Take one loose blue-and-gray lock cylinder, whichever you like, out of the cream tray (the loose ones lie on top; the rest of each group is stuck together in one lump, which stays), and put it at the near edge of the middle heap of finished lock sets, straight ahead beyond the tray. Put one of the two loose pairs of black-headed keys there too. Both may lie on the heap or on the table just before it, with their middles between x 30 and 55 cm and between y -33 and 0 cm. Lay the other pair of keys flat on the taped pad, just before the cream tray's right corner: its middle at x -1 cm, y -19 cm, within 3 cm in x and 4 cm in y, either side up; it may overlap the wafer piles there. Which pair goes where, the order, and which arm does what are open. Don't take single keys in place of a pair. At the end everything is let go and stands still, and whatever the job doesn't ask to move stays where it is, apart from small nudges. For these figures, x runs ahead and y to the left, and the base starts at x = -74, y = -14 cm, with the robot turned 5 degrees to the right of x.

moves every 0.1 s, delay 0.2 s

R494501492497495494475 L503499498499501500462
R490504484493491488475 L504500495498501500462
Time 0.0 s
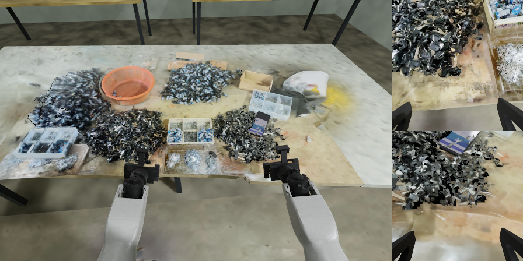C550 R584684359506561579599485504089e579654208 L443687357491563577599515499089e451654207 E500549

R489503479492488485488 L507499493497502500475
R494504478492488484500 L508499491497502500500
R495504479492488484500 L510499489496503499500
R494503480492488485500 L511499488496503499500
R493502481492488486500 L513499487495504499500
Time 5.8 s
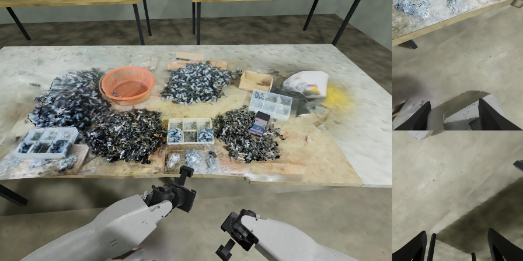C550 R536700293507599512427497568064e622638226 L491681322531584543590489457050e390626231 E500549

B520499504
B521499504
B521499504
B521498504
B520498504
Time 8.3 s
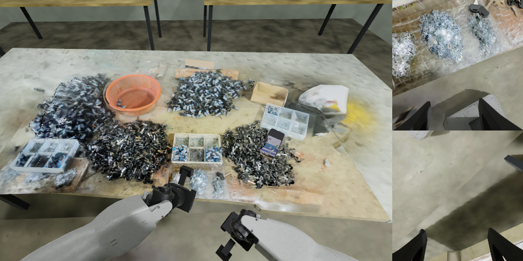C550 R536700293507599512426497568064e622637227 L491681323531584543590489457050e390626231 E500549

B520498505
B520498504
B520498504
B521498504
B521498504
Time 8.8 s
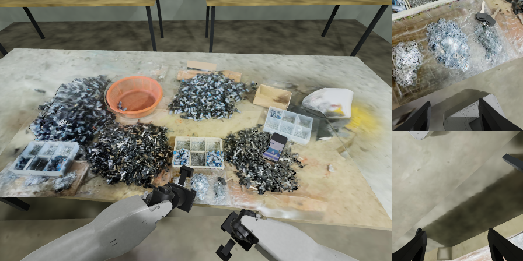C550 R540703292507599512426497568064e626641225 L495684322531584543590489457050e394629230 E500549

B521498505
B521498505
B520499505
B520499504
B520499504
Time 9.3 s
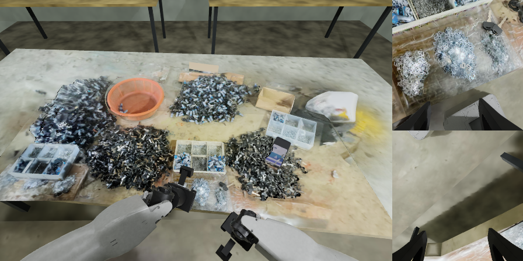C549 R537699295507599512426497567064e623636228 L491680324531584544590489458050e391625231 E500549

B520499504
B520499504
B520499504
B521499504
B521499504
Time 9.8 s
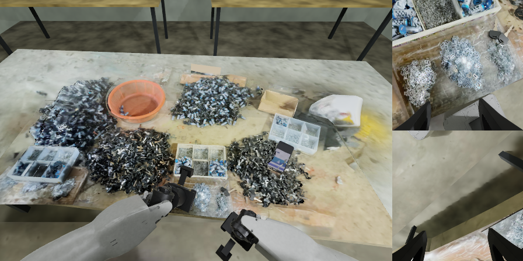C549 R537698294507599512426497567064e623636227 L492679323531584544590489458050e391624230 E500549

B521500505
B521500504
B520500504
B520500504
B520500505
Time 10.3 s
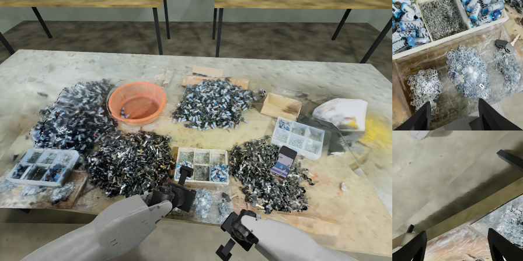C549 R537698296507599512426497567064e623635230 L492679325531584544590489458050e391624233 E500549

B520500505
B521500504
B521500504
B521500504
B521500504
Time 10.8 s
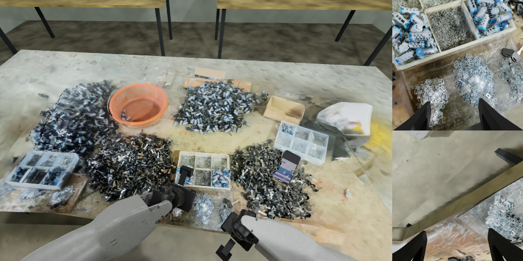C550 R540702294507599512427497568064e625639227 L494683324531584543590489457050e393628232 E500549

B521500504
B520500504
B520500504
B520500504
B520500505
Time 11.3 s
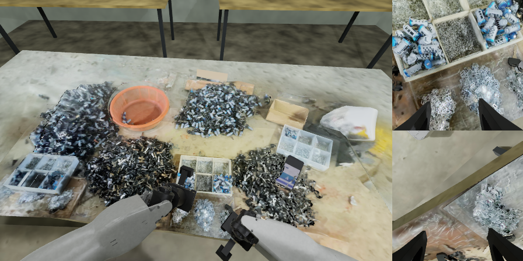C550 R538699294507599512426497568064e624637227 L493680324531584543590489457050e392625232 E500549

B521500505
B521500505
B521500504
B521500504
B520500504
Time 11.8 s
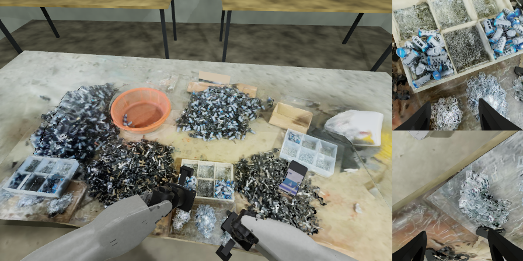C549 R540696295507599512426497568064e626633229 L494677325531584543590489457050e394622233 E500549

B520500504
B520500504
B521500504
B521500504
B521500504
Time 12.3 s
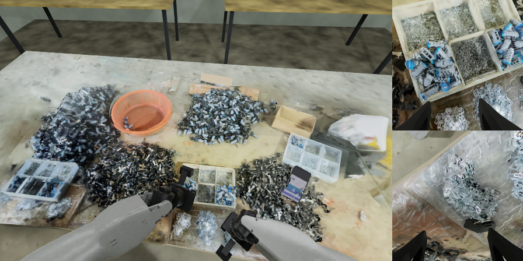C549 R538700295507599512426497567064e624637229 L492681324531584544590489458050e392626231 E500549

B521500505
B520500505
B520500504
B515500503
B511500502
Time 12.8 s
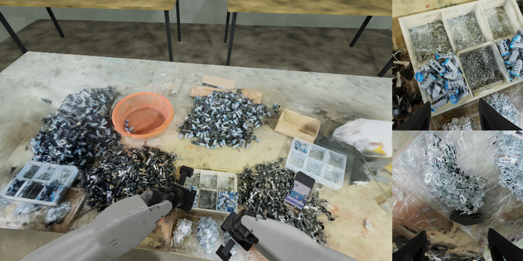C550 R540701294507599512426497567064e626639227 L494682323531584544590489458050e394628230 E500549

B506500501
hold
hold
hold
R500507504502499496500
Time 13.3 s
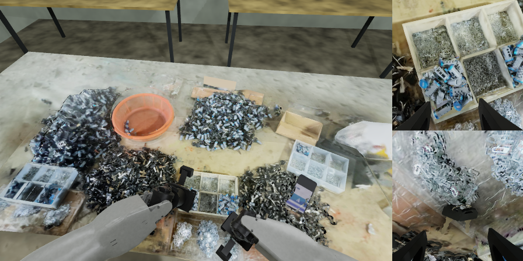C550 R538702296507599512427497568064e624640229 L493683325532584543590489457050e392628234 E500549

R499513509505499491500
R498516507504499493500
R494514504
R498513502
R501513501e499499505
R500510500e500499506
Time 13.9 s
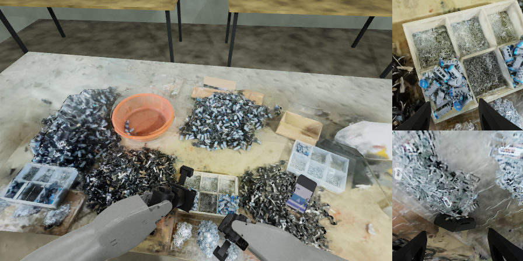C550 R538708298514598516426500567064e620642230 L493683325532584543590489457050e392628234 E500549

R499507501
R500504502
R500502501
R501501501500500500477
R501501502500500500477
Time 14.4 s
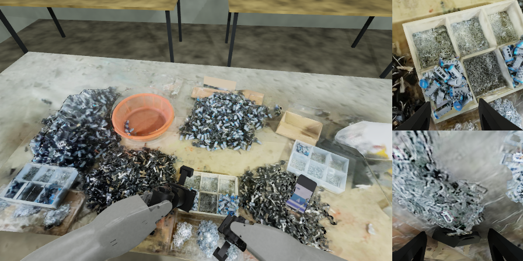C550 R538713298515598516426500567064e620641231 L493683325532584543590489457050e392628234 E500549

R499501502500500500488
R499501502500500500492
R500501502500500500492
R500501502500500500492
hold
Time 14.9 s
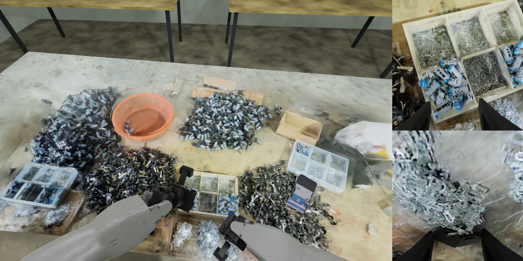C550 R539713298515598515426501567050e620641231 L493683325532584543590489457050e392628234 E500549

hold
R500493501
R500486501
R500477501
R499471502e510491512
R501480502e508492510
R502490503
R501497499
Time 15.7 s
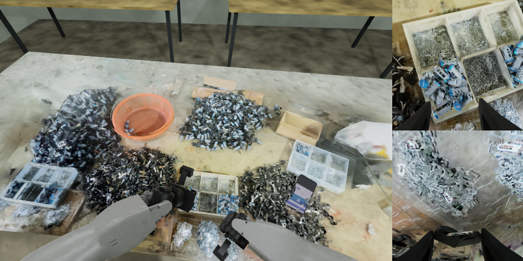C550 R538705298515598516426500567050e622640233 L493683325532584543590489457050e392628234 E500549

R500499497
R500499497
R500500498
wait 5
R493499492500504501490 L501501500498500502500
R486499485500509501490 L503501500496500504500
R477500492499513502490 L506501501495500504500e505498519
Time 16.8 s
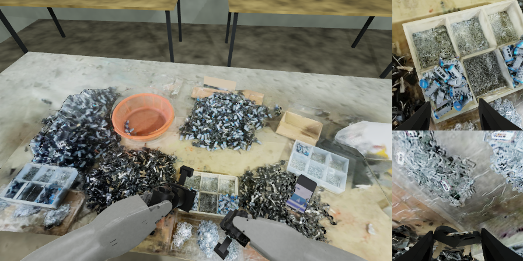C550 R539704299516597516427500568050e621640235 L493683325531585543590489457050e392628235 E500549

R469499503499516503490 L509500501495499504500e505496524
R469501512499518503490e468512515 L505498505496499505500
R472504517500518502490e470509518 L502496509497499506500
R482509514500511501490 L506500504496500505500e507496523
R490515508500504501490 L509501500495500504500e504492526
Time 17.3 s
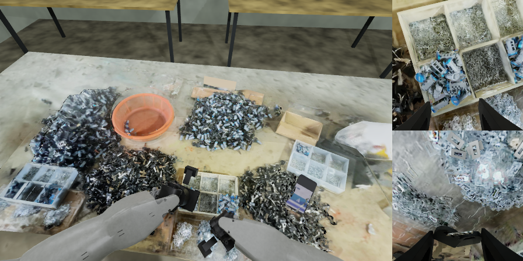C550 R528705296516598509447501585050e612645235 L494684325523590536591493459050e394628241 E500549

R496514503 L505499504496500505500
R500512499 L502495511497499506500
R500507500e501498505 L504497506498500503500e502490522
R499503501e502497508 L506499500e495484521
R500501503500500499514 L500498502
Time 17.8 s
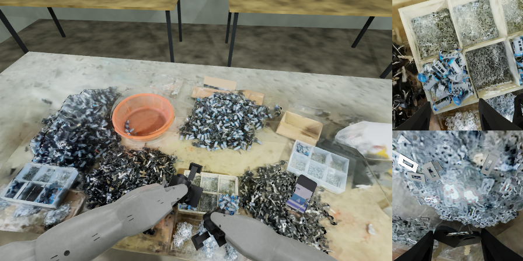C550 R524710299516598508453500588050e607646237 L496685325515594530592498460050e397627250 E500549

R502500505501501499509 L492494510
R501500504501501500505 L496497506
R500500502
R501499502
R501499502
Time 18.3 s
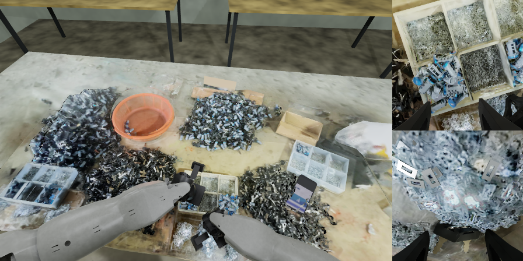C550 R524711299516598508453501588058e607646238 L498684326516594529591498459050e396623255 E500549

R501490502
R500482501
R500481501 Le494486514
R499483503 Le493481518
R500486502 L498496505
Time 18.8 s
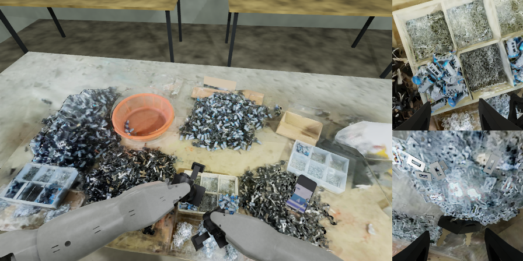C550 R524709298517598507453502588058e608645239 L498684326515594529591498459050e396623255 E500549

R501488502e506494510 L496492512
R500489502e506494511 Le494482516
R501490503 L502507491e493479519
R500490501 L500501498
R500491500 L497492510
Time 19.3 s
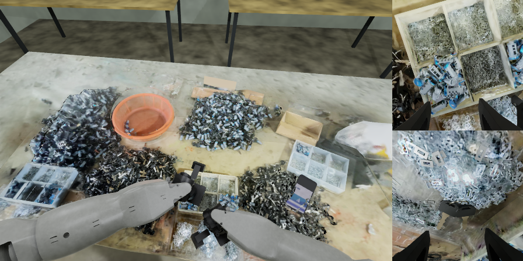C550 R524703299517598508453501588058e610643242 L498684327515594530591499459050e395618260 E500549

R500492500 L498497505e496482516
R500494501 L500506493e496484514
R500497501e502497505 L499502497
Re502497505 L498496506
R500498501 L499502498
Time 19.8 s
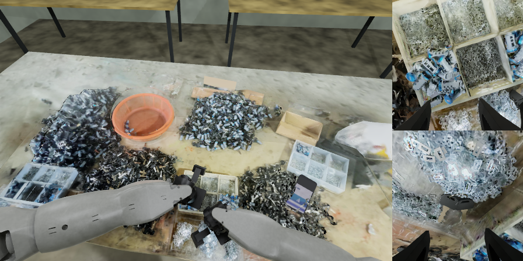C550 R524699299516598508453501588058e611643244 L498685324516595528591497458050e393612265 E500549

L500503496
L501501498
hold
hold
hold
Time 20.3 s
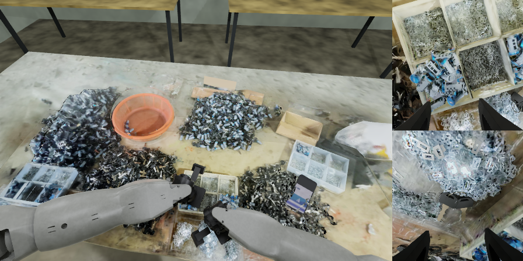C550 R525699299517598508453501588058e611642245 L498685325515595529591498459050e393612266 E500549

hold
hold
R511500498501506503514 L500501499
R523499497502512507514 L500503500
R534501494501515508508 L500504500
R538505488500516507500 L500505499e499490510
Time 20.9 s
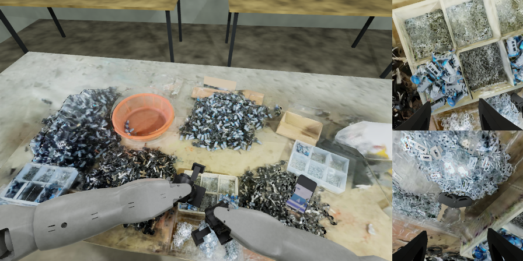C550 R525698300513599509458497591067e613641243 L498685325515595529591498459050e393611266 E500549

R535505487499516508500 L501504499e499487512
R534504487499516508500 L500499504
R535504488499516508500e513500448 L501496509
R534504487498516508500e506502443 L501501503
R533504485498517510500e502503440 L501503500e501495505
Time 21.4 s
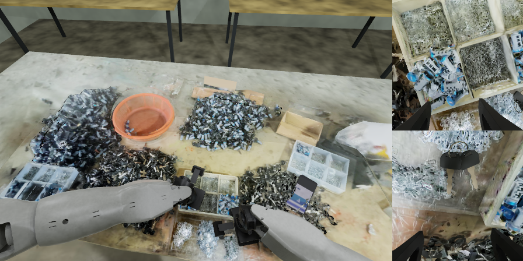C550 R542697299501600510486490599071e626639226 L497687325515595528591498459050e392608269 E500549

R535504483497519511500e500501437 L501504498e500495505
R539505484497521512500e497500436 L501502500
R539505484497520512500e493500438 L501498504
R531505485497516510500e489501448 L502499502
R527507485496514508500e486503454 L502501500
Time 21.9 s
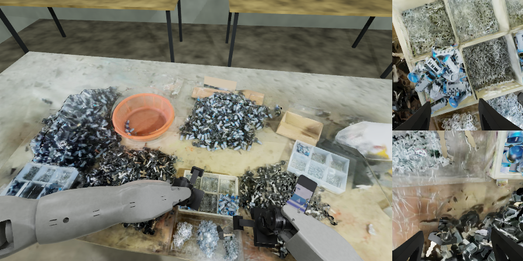C550 R556697297490599510510491599071e627639207 L496689325514595528591498459050e392607270 E500549

R521508486496512507500e484504462 L502501500
R511508488497508505500 L502501499
R504507489498505504500 L503501499
R506504496499504503500e484505484 L503500499
R506505499499503501500e482507487 L502500500
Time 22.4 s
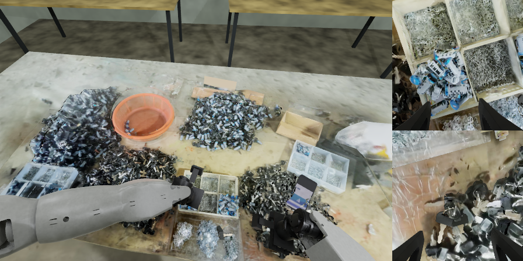C550 R566698293481598509530497595071e622640191 L496689325514595529592498460050e392607270 E500549

R500509496
R498511494499501502500 L500501500
R502510497e485505491
R502509497e484506492 L500501500
R499506497
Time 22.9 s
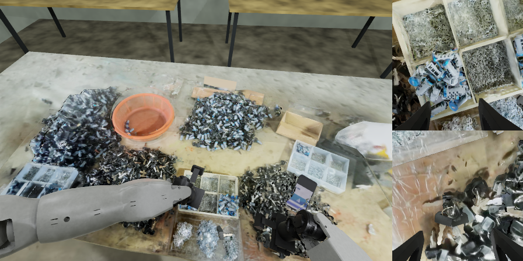C550 R568700293479597510533498594071e617642187 L497689326515595529591498459050e393607270 E500549

R499503497
R501503498
R501503498
R501502498
hold
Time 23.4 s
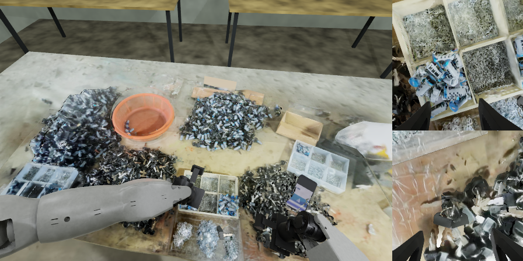C550 R568701293478597510534498594071e614643185 L497689326515595529591498459050e393607270 E500549

hold
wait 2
R499507497498501499500 L501508500499500502500
R499514493497501497500 L503516500497501503500
R498517496498500498500 L503519499498501502500
R498515499e484506497 L503517497
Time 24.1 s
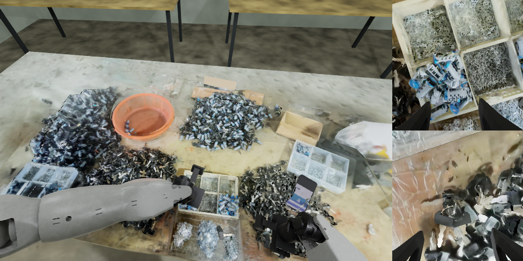C550 R568704292480598508534499594071e613644185 L497690327514595529591499460050e393608271 E500549

R500512502e482507496 L500515497
R498510501 L498514498
R498509499 L500510499
R500508500 L501508499
R500505501 L501506498
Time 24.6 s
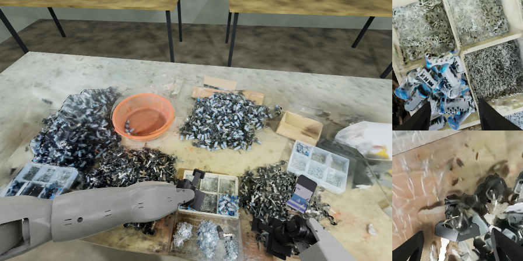C550 R567710291480598507534500594071e608646184 L497697326513595528591500459050e396610271 E500549

R499502501e490503499 L500503498
R498500501500500500471e491503498 L500501499499500500473
R497500501500501501471 L500501499499500500473e501504496
R500500500500501500484 L500501499500500500485e501504496
R501500500500500500492 L499502496499500501492
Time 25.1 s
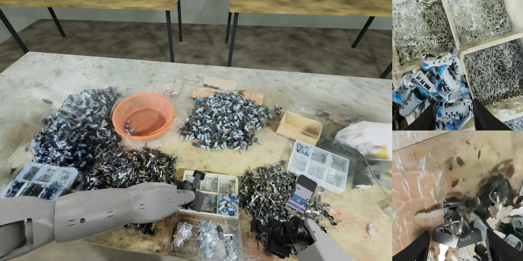C550 R567712291481598507534500594054e605647183 L498700326513595527591500459035e397611271 E500549

R501500500500500500492 L499501498499500501492
R501500500500500500492 L500500499500500500492
hold
hold
R501492500 L499492500
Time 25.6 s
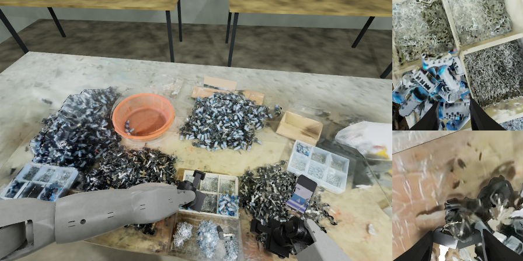C550 R567712291481598507534500594051e605647183 L498700326512595528591500459031e397612270 E500549

R501484500 L500484499
R500477500 L501477499
R500473502e500500499 L499473502
R500482502e496501499 L498480506
R499492502 L498490505
R495498500 L498497502
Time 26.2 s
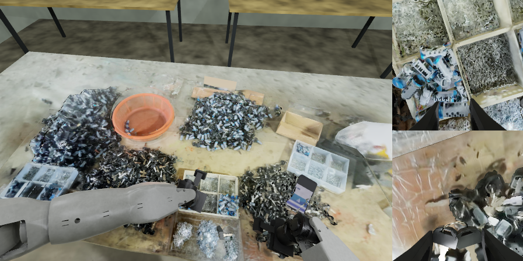C550 R569705291481598506534501594051e607646183 L499693324513596526591499459031e396611270 E500549

R496499500 L498499502
R497499501 L498499501
R497499501 L498499501
R498499501 L498499501
hold
hold
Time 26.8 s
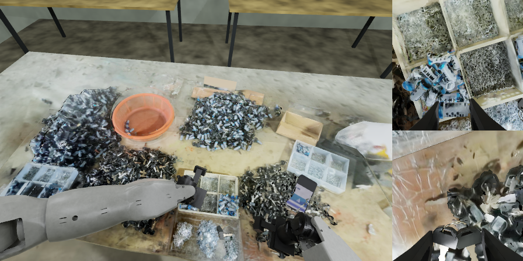C550 R568704291481598507534500594051e606646183 L498691326513595527591500459031e395610271 E500549

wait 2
R501487508501499500490 L502497509501500499490
R502475515502497500490 L503494518502501498490
R502468524503496500490 L504495524502501498490
R504467531505496500490 L503495531503500499490
R505469531504496500490 L506496531
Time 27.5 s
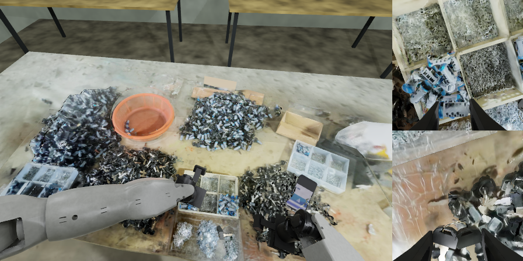C550 R567699293480598506532501595051e607646185 L498691328514595527591498458031e395609271 E500549

R503480519502497500490 L506498518
R500488524502496499490 L506500519501501499490e508494513
R496492531502495499490 L506501524e510493515
R495492538502494499490e513498543 L505499533
R500492529503497500490e516495531 L505497523
